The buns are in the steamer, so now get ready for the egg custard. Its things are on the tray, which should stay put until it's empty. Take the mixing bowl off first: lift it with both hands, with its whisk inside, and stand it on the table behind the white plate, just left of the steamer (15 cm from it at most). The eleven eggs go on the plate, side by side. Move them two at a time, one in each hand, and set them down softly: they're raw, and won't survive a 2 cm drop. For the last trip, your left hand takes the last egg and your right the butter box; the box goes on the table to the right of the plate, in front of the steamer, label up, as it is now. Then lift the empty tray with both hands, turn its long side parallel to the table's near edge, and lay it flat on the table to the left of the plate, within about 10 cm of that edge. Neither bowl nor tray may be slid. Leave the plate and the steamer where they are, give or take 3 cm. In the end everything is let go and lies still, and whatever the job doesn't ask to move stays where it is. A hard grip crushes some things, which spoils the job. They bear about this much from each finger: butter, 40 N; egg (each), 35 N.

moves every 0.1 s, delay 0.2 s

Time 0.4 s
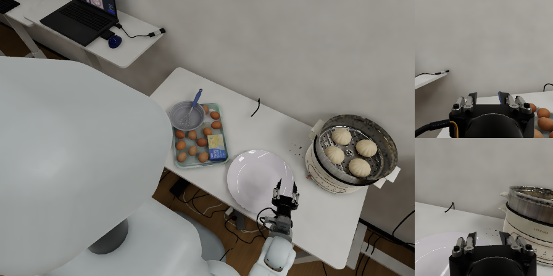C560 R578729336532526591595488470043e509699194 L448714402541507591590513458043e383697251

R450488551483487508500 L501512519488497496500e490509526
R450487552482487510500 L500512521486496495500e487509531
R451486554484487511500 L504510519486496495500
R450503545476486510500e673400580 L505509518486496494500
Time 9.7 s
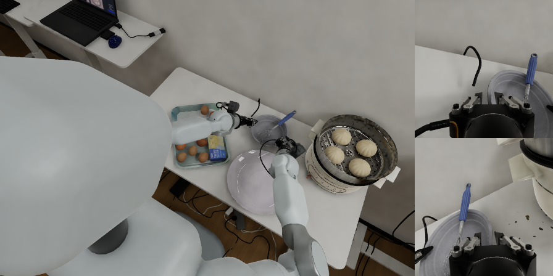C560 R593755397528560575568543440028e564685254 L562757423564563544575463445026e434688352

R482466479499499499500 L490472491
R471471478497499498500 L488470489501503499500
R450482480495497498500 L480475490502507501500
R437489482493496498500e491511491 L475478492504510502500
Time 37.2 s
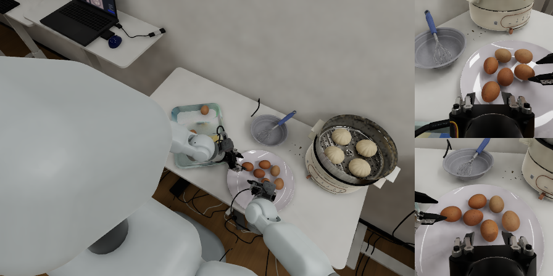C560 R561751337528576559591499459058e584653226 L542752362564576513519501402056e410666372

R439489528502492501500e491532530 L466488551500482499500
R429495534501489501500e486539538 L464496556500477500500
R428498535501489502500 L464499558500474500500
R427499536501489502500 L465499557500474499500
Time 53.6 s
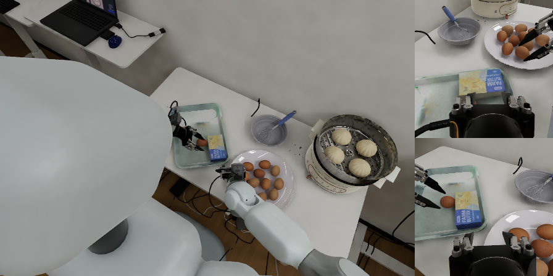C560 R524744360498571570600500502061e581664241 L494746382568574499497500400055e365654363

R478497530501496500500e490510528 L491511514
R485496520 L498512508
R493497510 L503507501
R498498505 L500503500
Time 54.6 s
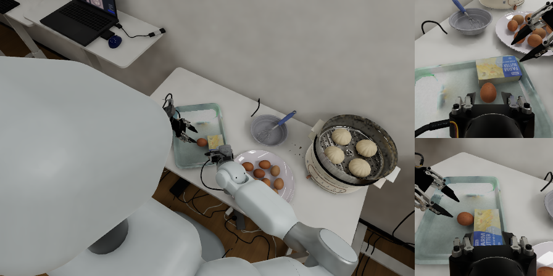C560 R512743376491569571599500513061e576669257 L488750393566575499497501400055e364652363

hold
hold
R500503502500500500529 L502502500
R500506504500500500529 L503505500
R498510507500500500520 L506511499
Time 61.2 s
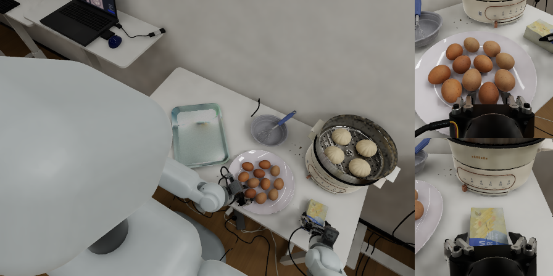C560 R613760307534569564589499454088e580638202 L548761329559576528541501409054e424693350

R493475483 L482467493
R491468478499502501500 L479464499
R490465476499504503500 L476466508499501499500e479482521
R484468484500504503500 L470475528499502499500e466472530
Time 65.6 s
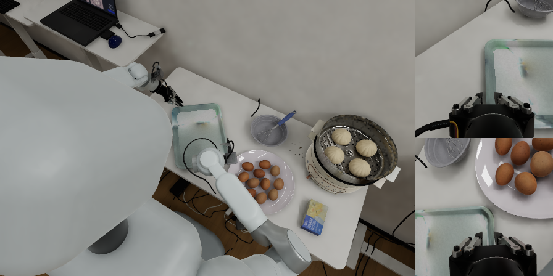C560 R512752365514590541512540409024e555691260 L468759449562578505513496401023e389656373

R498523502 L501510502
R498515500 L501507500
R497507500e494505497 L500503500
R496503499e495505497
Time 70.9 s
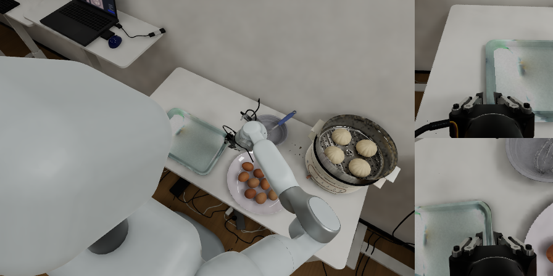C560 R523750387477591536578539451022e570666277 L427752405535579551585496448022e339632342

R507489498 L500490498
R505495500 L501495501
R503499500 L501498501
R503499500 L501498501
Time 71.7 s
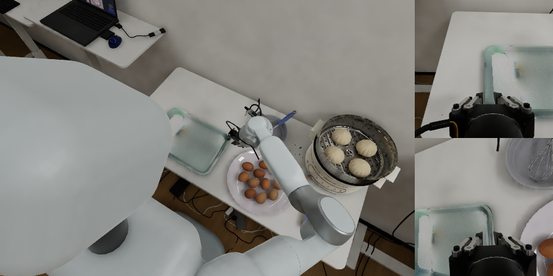C560 R525742386478590537578539451022e574659276 L427744403535579551585496448022e336626339

hold
hold
hold
hold
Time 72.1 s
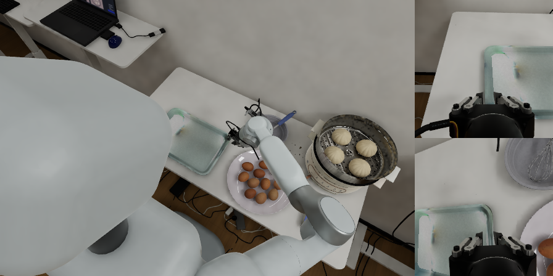C560 R525742386478590537578539451022e574659276 L427744403535578551585496448022e336626339

hold
hold
hold
hold
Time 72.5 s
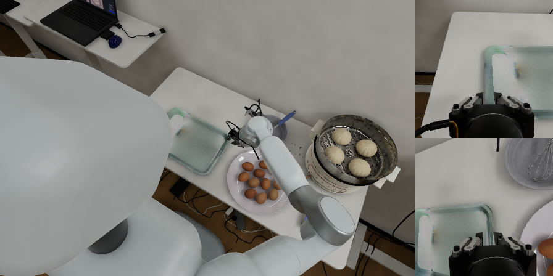C560 R525742386478590537578539451022e574659276 L427744403535578551585496448022e336626339

hold
hold
hold
hold
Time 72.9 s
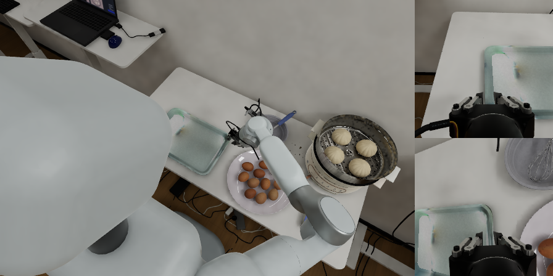C560 R525742386478590537578539451022e574659276 L427744403535578551585496448022e336626339

done
